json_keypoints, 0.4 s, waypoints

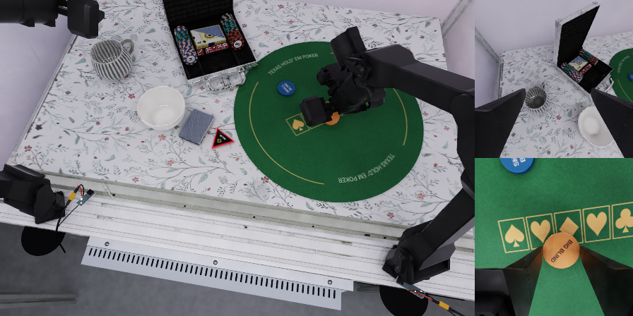R 332 -226 43, 19 11 -98, 46 -89 -1, 44. L 340 321 275, 74 -18 -64, -24 -97 0, 86. Camera -112 -67 694, 40 7 -91, 16 -99 -1
{"right": {"points": [308.6, -238.7, 159.8, 316.8, -197.3, 43.0, 346.5, -254.5, 42.6]}, "left": {"points": [251.2, 342.1, 352.5, 327.9, 269.2, 275.1, 352.9, 372.2, 275.3]}}

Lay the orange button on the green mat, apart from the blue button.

{"right": {"points": [311.1, -245.9, 135.1, 314.5, -193.1, 18.3, 354.6, -274.0, 17.8]}, "left": {"points": [251.3, 342.2, 352.3, 328.0, 269.3, 274.8, 352.9, 372.3, 275.0]}}
